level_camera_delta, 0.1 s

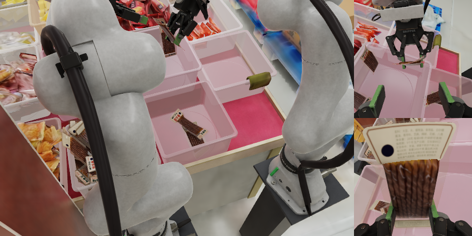R -13 791 921, -48 63 -61, -55 33 77, 51. L -122 665 888, 73 59 34, 56 -25 -79, 83. Camera 1113, 0 82 58, 100 0 0

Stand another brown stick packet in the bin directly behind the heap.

R488483511501498508461 L494499508500500498501
